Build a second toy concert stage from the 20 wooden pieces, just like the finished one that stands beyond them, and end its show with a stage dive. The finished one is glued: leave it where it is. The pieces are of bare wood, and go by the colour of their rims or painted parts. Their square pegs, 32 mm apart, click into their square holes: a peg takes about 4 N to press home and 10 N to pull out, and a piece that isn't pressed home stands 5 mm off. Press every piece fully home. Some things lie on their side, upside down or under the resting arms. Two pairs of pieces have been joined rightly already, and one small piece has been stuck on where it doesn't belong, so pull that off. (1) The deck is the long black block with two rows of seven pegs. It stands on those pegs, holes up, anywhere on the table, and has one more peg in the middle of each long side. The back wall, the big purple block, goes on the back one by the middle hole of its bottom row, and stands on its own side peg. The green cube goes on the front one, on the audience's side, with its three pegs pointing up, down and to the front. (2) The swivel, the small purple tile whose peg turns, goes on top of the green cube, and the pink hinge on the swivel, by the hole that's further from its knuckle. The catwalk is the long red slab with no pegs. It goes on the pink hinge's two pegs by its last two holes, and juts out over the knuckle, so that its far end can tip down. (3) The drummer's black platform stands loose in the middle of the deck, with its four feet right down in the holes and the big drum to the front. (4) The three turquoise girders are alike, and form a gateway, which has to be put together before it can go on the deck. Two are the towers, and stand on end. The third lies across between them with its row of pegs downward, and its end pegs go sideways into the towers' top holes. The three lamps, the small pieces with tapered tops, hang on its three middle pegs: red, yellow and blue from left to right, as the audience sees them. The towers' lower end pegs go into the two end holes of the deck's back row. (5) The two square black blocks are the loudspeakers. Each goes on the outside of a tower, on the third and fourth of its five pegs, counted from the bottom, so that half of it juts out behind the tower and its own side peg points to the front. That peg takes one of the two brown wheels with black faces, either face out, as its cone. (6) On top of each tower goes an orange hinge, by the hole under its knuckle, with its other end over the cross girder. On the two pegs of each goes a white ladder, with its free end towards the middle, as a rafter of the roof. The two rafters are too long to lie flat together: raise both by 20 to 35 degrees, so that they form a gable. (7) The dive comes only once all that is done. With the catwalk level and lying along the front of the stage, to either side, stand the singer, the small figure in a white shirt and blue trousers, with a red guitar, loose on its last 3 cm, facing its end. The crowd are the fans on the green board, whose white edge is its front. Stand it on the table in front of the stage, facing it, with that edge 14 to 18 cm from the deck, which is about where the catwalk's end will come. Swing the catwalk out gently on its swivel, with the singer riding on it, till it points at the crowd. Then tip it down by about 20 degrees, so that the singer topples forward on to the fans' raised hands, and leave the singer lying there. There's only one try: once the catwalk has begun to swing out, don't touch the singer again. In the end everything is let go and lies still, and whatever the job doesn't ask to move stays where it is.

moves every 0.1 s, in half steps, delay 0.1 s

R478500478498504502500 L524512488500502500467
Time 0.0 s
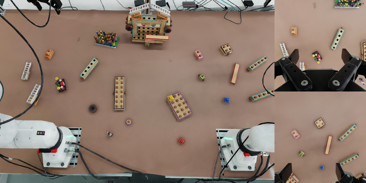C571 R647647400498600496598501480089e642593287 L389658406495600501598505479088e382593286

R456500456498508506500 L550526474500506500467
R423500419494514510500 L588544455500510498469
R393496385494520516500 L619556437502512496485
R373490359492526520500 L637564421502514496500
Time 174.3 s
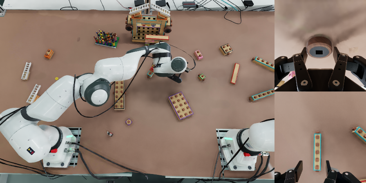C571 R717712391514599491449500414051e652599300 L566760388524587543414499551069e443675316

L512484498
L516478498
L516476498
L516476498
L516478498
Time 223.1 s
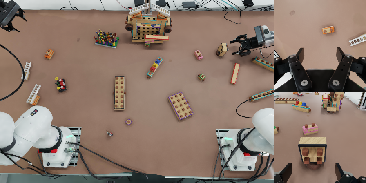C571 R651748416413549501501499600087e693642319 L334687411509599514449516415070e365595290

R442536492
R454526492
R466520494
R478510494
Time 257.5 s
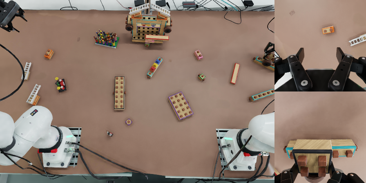C571 R713747392479589460586497449064e673633328 L334687411509599514449516415070e365595290

R496516504502504512490
R492522504504504510490
R488524506504504510490
R484524506504506508490
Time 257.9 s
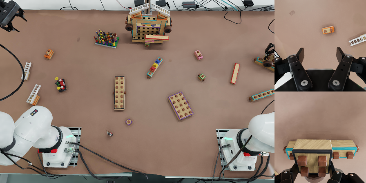C571 R714748391478588459587498450064e674635328 L334687411509599514449516415070e365595290

R484528504504506508490
R484528504500506510490
R484528504498506512490
R484526506496506508490
R484526506496506502490
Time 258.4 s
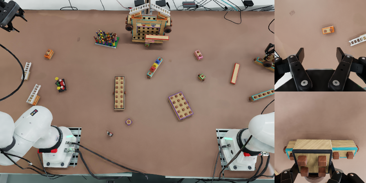C571 R714748390478588458587498450064e674635329 L334687411509599514449516415070e365595290

R484528506504506498490
R482528504512506496490
R484528504516506500490
R484528502518506506490
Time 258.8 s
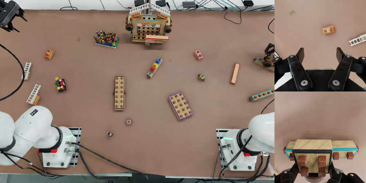C571 R714749391478588458587498450064e674636329 L334687411509599514449516415070e365595290

R484526502512506512490
R486524504508506518490
R486524504500508516490
R486524506492508512490
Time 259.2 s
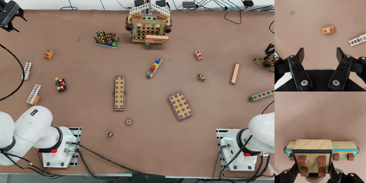C571 R714748390475588460587501450064e675635328 L334687411509599514449516415070e365595290

R484528508492506504490
R484528512496506496490
R486528512502506496490
R486528510508506498490
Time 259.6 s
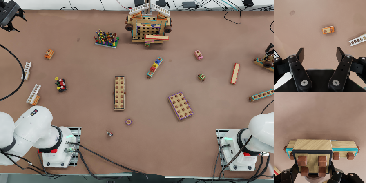C571 R714748390474586457587501450064e675637329 L334687411509599514449516415070e365595290

R488522514508506498490
R490518518510506498490
R492512520510506498490
R492508522510506498490
R492510522510506498490
R492510520510506498490
